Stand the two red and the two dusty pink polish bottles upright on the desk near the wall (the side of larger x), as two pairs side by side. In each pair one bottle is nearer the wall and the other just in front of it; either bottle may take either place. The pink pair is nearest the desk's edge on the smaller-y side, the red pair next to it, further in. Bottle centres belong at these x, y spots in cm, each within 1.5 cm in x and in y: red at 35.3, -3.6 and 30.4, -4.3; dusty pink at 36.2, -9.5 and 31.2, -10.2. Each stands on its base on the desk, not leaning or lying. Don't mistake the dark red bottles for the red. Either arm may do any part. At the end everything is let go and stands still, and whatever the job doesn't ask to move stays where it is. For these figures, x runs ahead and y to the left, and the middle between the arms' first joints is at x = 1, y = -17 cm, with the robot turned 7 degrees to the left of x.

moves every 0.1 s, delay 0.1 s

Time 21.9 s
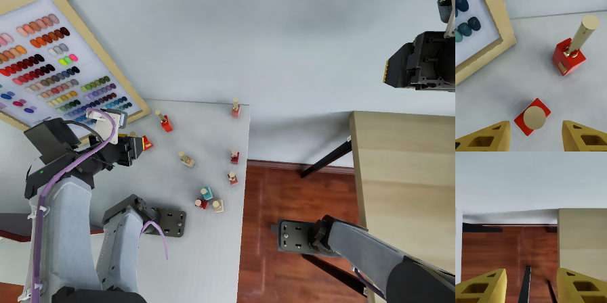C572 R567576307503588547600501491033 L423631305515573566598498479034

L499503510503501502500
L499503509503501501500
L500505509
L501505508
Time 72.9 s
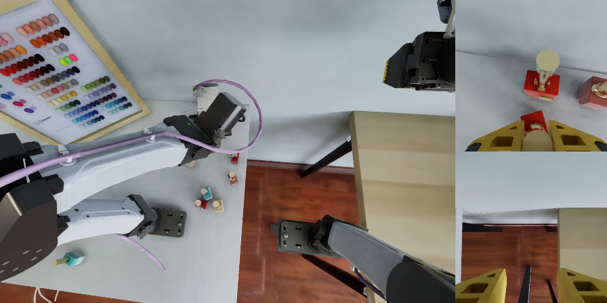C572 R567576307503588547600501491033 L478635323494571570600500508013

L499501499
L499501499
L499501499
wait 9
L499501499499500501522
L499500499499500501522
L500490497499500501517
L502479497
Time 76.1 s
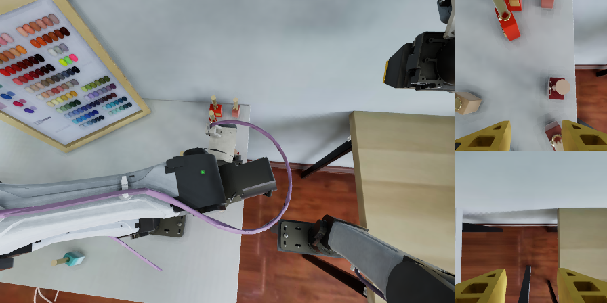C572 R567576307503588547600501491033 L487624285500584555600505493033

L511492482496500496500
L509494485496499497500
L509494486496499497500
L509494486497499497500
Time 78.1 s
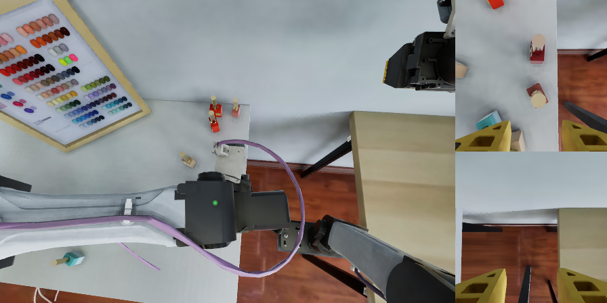C572 R567576307503588547600501491033 L491623274503587549600502491033

L502511504
L502521507
L502525509
L502527509
L504523510
L504521509
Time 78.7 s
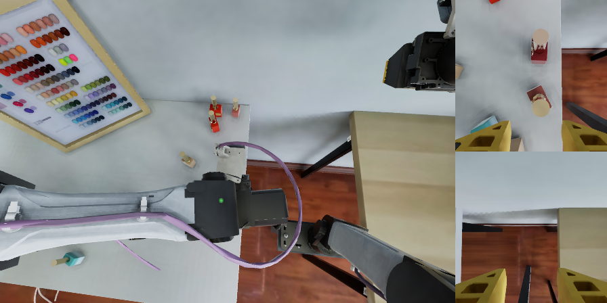C572 R567576307503588547600501491033 L491629275501587549600503492033

L503519508
L502516507
L502515507
L501515507
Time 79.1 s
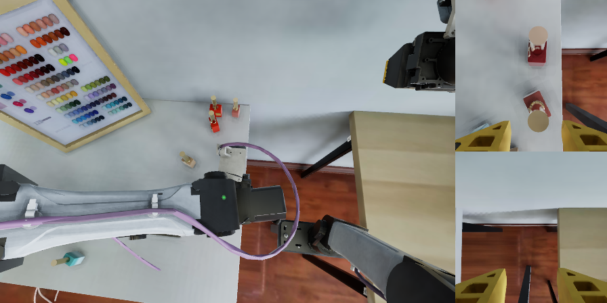C572 R567576307503588547600501491033 L492633276502587549600502491033

L500515507
L500515506
L500513506
L500510505
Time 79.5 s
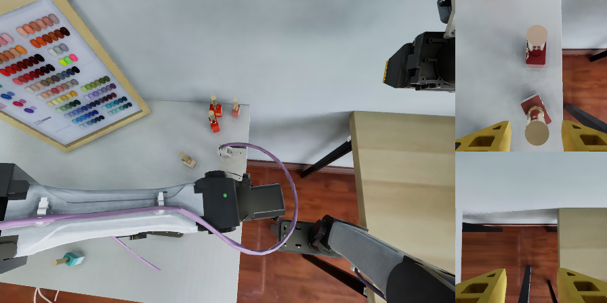C572 R567576307503588547600501491033 L492635277503587549600502491033

L499508505
L499507504
L498507504
L498507504
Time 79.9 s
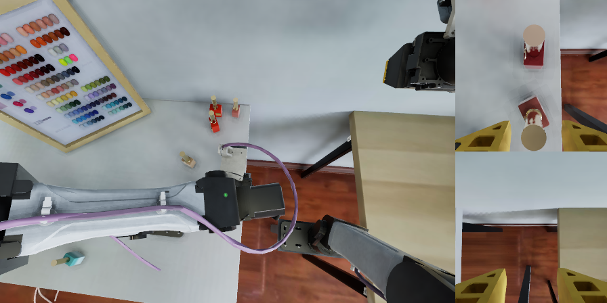C572 R567576307503588547600501491033 L493636277503587549600501491033

L498506503
L500503502
hold
hold
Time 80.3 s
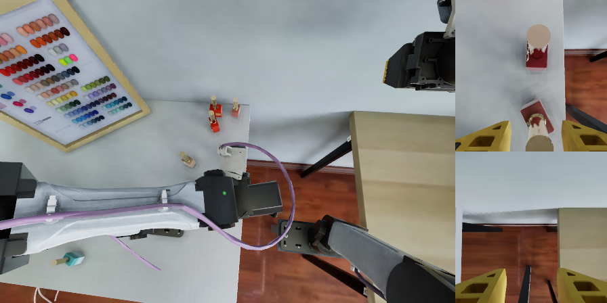C572 R567576307503588547600501491033 L492637278503587549600501491033

hold
hold
hold
L499500500500500500466
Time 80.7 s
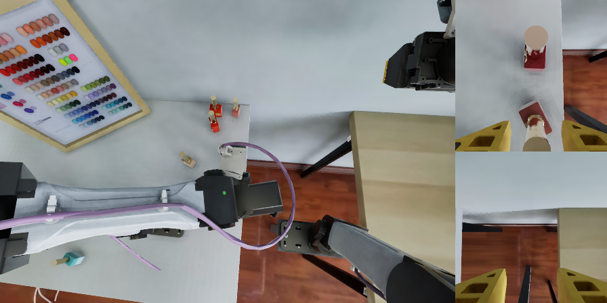C572 R567576307503588547600501491033 L492637278504587549600501491033

L499500500500500500466
L499500500500500500487
L499500500500500500488
L499500500500500500488
L499500500500500500488
L499489500
L499478500
L499463500500498500490
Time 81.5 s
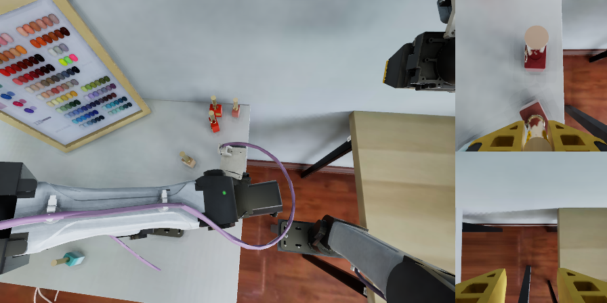C572 R567576307503588547600501491033 L492637278503587549600502491013

L500449501500497499490
L500441504501495497490
L494441505501493498490
L486446510500492501490
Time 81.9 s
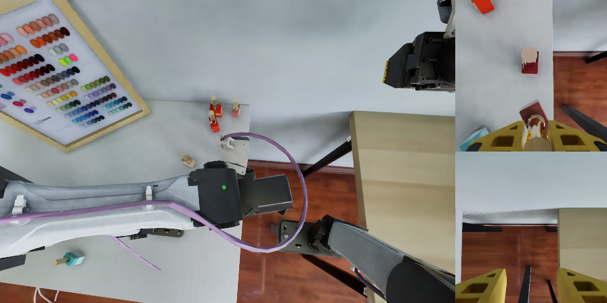C572 R567576307503588547600501491033 L494624279503587549600500493013

L482449515500492501490
L476460523500492501490
L474470527500493501490
L475482532501495501490
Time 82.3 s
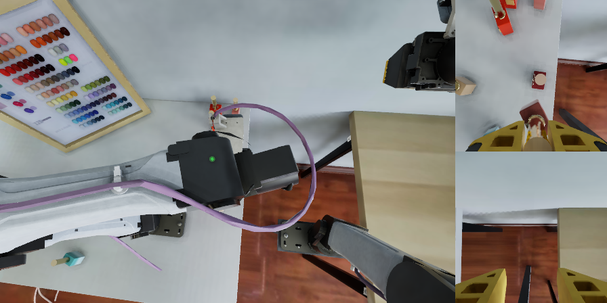C572 R567576307503588547600501491033 L489614287497587548600501504013

L480488534501497500490
L490493537501498499490
L499496540502498497490
L511500542503498496490
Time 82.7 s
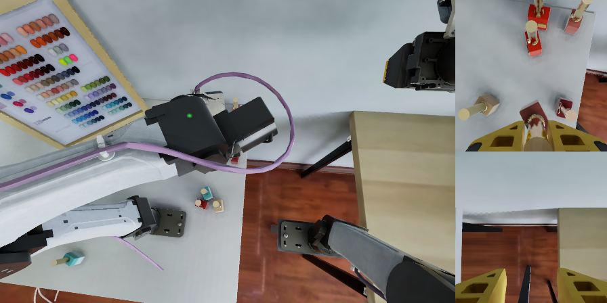C572 R567576307503588547600501491033 L482614297490588547599505512013

L521503543503498496490
L529504544503498496490
L532503544504497494490
L530509539505496494490
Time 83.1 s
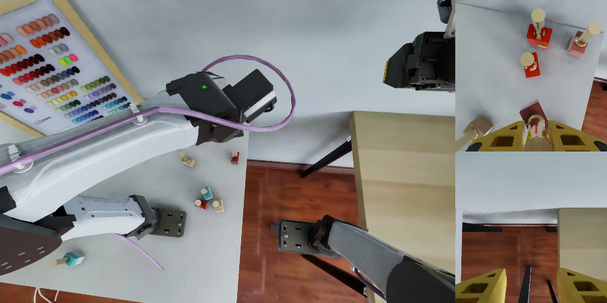C572 R567576307503588547600501491033 L485620310485588544598508517013

L527516534505495494490
L521509524505497495490
L518510519505496494490
L515510516505496494490
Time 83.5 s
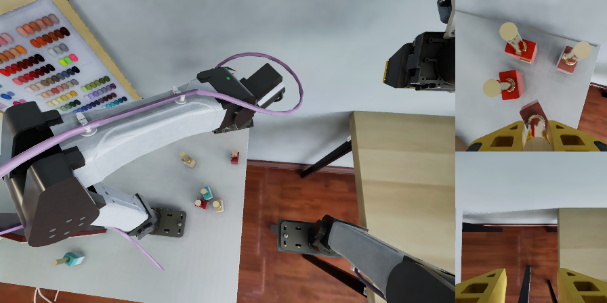C572 R567576307503588547600501491033 L489627316484588544598508520013

L513514515505495495490
L509513511504496496490
L507513508503496497490
L506510507503497497490
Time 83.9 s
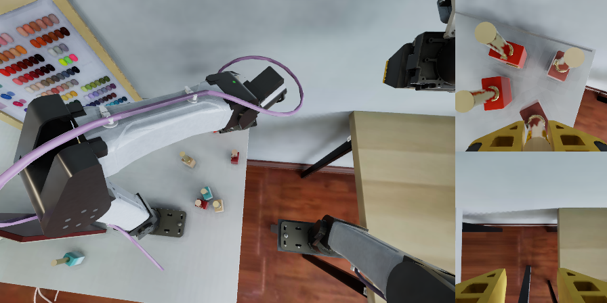C572 R567576307503588547600501491033 L491632318485588545597505522013

L506510507503497497490
L505510505503497497490
L504509505503497497490
L505507506503497497490
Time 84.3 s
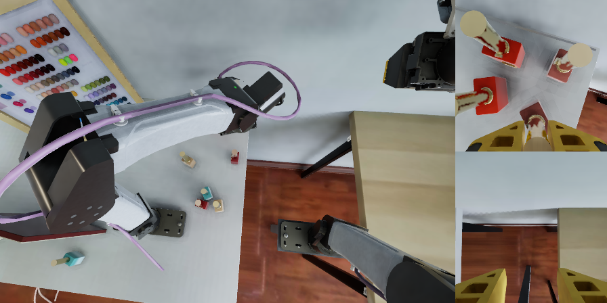C572 R567576307503588547600501491033 L491636319485588545597505523013

L505507506503498498490
L505507506503498498490
L504505505503498498490
L504503504502498498490
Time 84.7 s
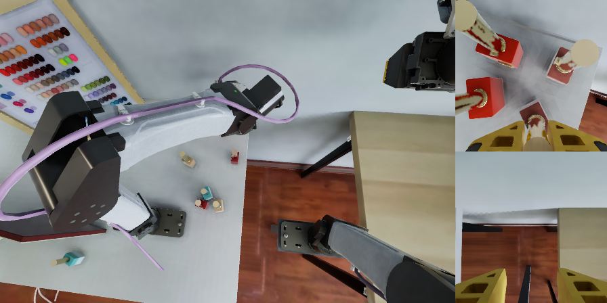C572 R567576307503588547600501491033 L492637319486588546597503523013

L503503503
L502503502
L502503502
L502503502
L502503502
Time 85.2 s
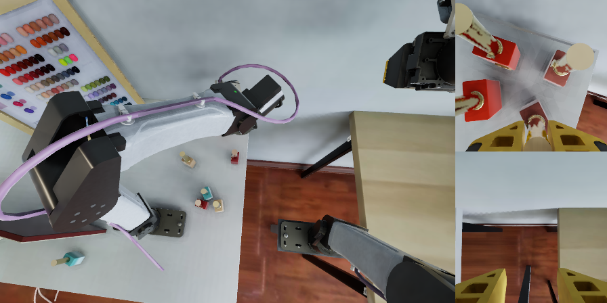C572 R567576307503588547600501491033 L492637320487587547597502524013

L501503501
L501502500
L501503500
L501502499
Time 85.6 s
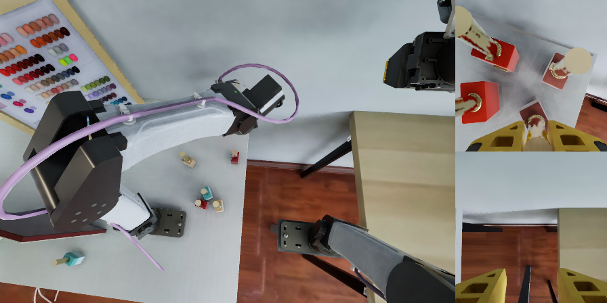C572 R567576307503588547600501491033 L492637320487587547597501525013

L501502499
L501501499499500501522
L501500499499500501522
L501490497499500501517
L503474496
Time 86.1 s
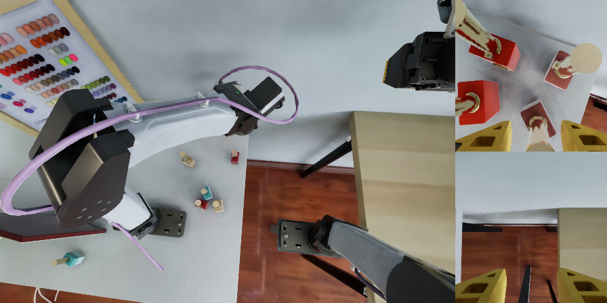C572 R567576307503588547600501491033 L492639320485587546597503525033

L505459493
L507449490
L506443484502501498500
L505439480502502498500
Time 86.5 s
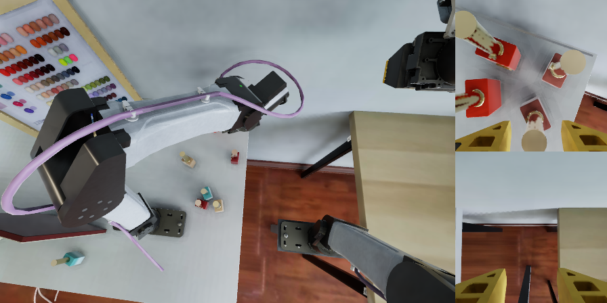C572 R567576307503588547600501491033 L494633319484588545596503527033

L502438477502501498500
L500439477
L498443476
L496447477
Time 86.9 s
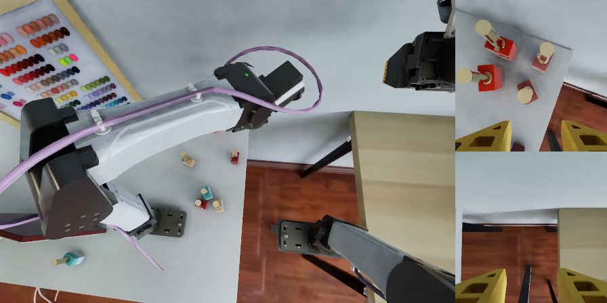C572 R567576307503588547600501491033 L497620314487588545597501526033

L493458482
L491467487
L490474491
L492475493503501500500
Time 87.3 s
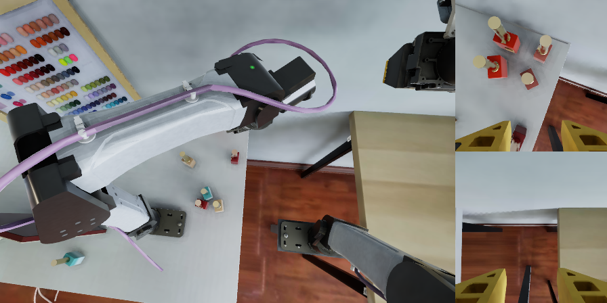C572 R567576307503588547600501491034 L497616311485589544596503527033

L495475495504502499500
L495474495504502498500
L497477497504502498500
L497484499503501499500
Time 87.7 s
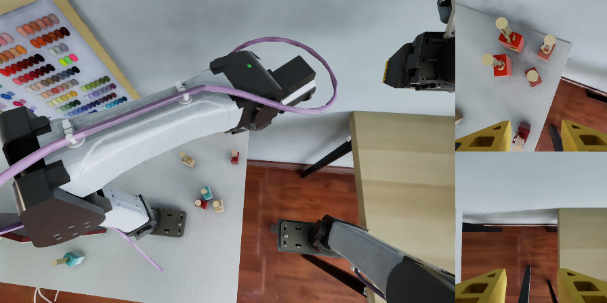C572 R567576307503588547600501491034 L496611310487588546597501526033

L498494500
hold
L500503500
L501503500
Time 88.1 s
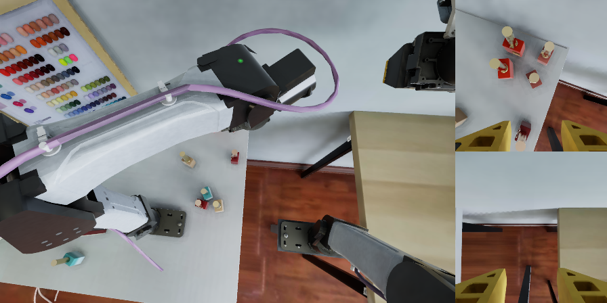C572 R567576307503588547600501491034 L495609310486587547597501526033

L502503500
L502503500
L501503501
L501503501
L501503501
L501503501
L501503501
L501503501
L501503501
L501502501
L501502501
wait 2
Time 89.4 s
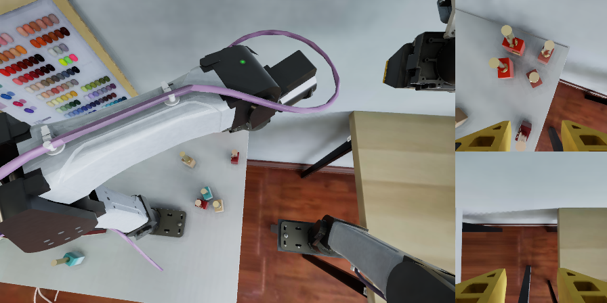C572 R567576307503588547600501491034 L495609310486587547597502526033

hold
hold
hold
hold
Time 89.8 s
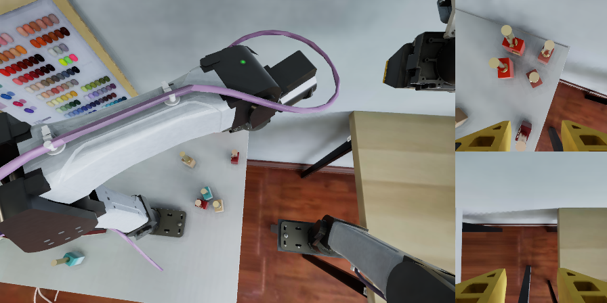C572 R567576307503588547600501491034 L495609310486587547597502526033

hold
hold
hold
hold
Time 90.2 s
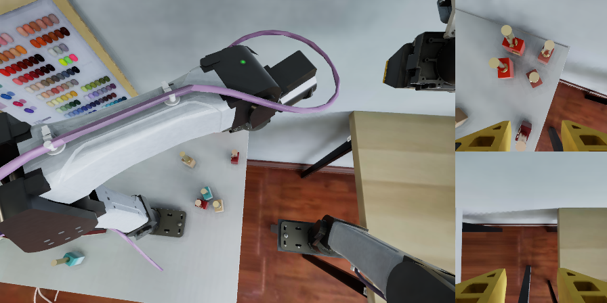C572 R567576307503588547600501491034 L495609310486587547597502526033

hold
hold
hold
hold
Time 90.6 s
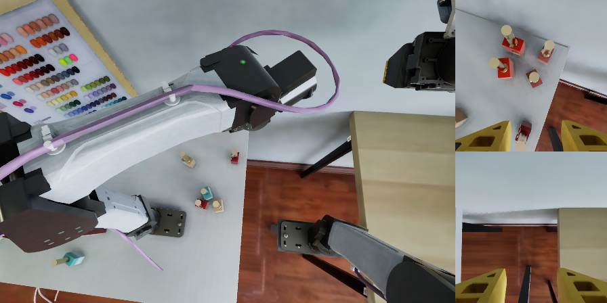C572 R567576307503588547600501491034 L495609310486587547597502526033

done
